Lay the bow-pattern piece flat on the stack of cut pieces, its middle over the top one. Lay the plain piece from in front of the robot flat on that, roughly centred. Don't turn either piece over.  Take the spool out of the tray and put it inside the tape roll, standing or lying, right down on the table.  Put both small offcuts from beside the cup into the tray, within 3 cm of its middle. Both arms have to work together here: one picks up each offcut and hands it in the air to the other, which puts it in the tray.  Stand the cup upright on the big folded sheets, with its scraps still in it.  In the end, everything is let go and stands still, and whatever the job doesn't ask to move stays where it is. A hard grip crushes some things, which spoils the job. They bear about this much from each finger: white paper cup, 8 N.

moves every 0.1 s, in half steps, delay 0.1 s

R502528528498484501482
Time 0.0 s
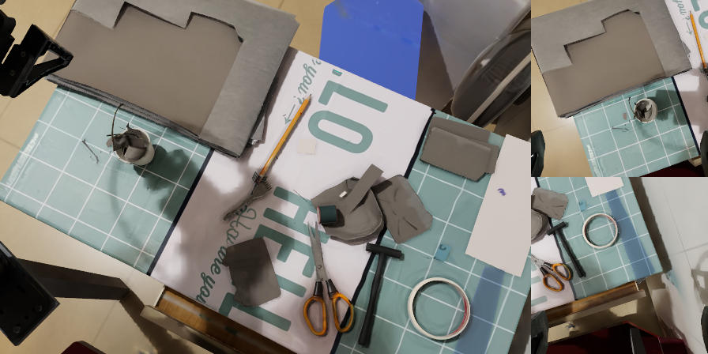C577 R551632218532588535574501432098 L443631320535588533571499430098

R505554557498470501482
R507584589497452502491
R510596614499442503500
R511596626503434501500
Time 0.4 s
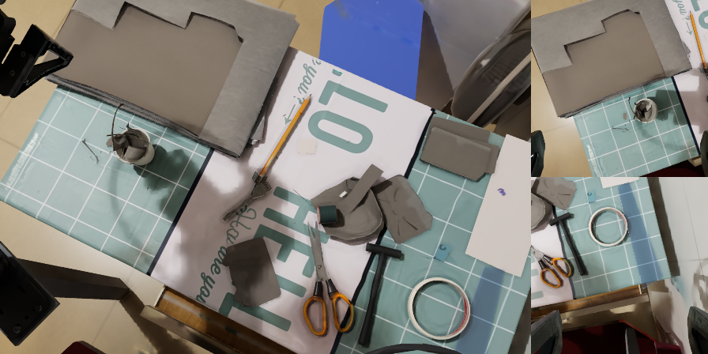C577 R551642225525590535582500443081 L443631320535588533571499430098

R510594629507432500500
R510590629511430498500
R510590629512430499500
R510590629516430499500
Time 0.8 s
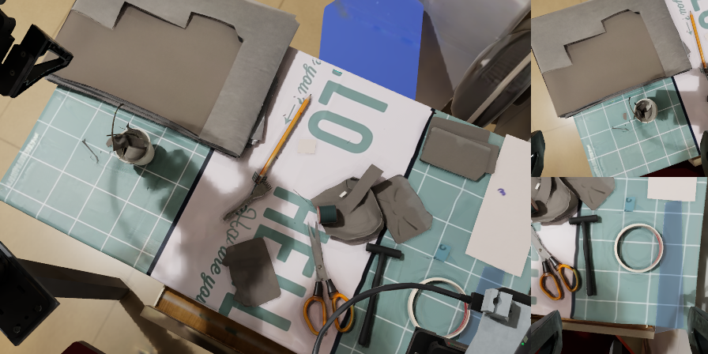C577 R553660243510592538596501472081 L443631320535588533571499430098

R507592628519430499500
R509586627523432499500
R510580629525432498500
R512574632528432498500
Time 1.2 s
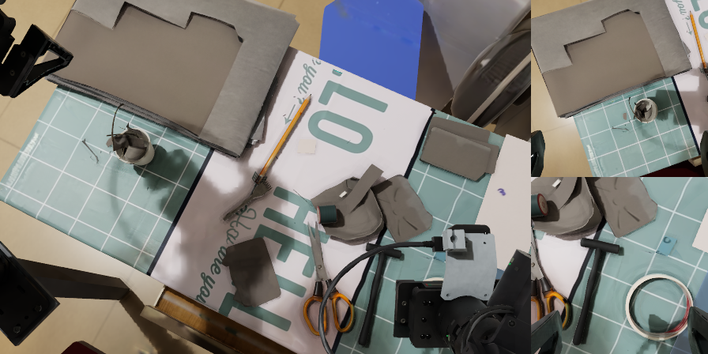C577 R553679259494591541600505504081 L443631320535588533571499430098

R511574630528432498500
R507578606524442500500
R502582578520452501500
R497570546514470500500
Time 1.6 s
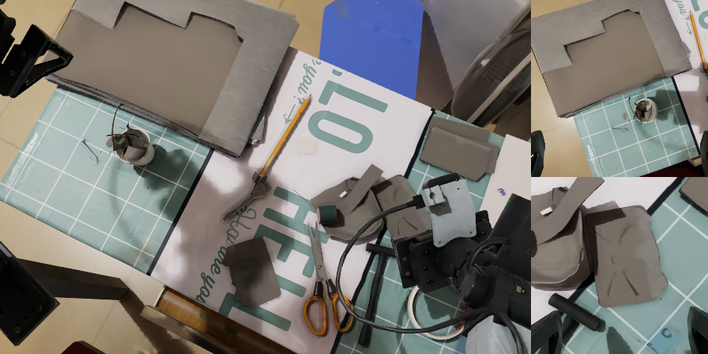C577 R556695277481587545594503533081 L443631320535588533571499430098

R497556528513482501500
R499526520510490500500
R496516512507494503500
R495514503503496505500
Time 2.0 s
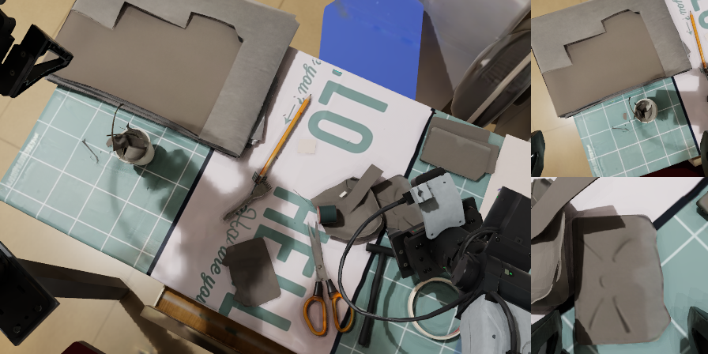C577 R556702282479585548591499542081 L443631320535588533571499430098

R493516500500496507500
R491518497497496507500
R492518496497496507500
R494514495497498507500
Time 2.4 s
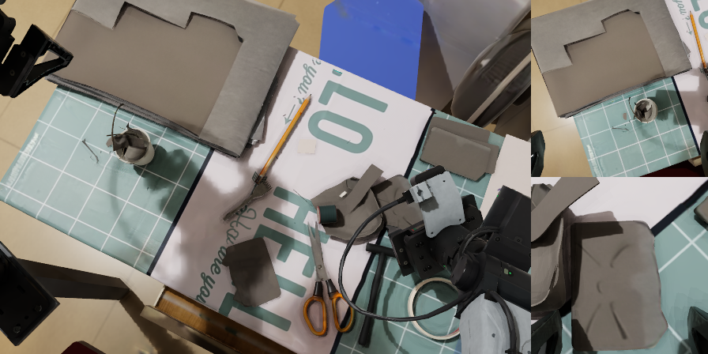C577 R556703282478585549590499543081 L443631320535588533571499430098

R495506496
hold
hold
hold
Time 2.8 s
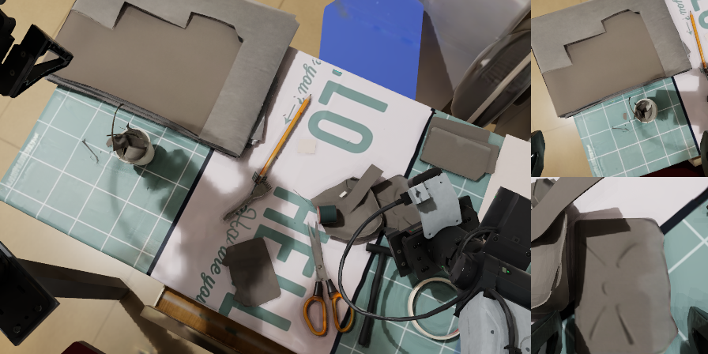C577 R555704282476584548590501544081 L443631320535588533571499430098

hold
hold
hold
hold
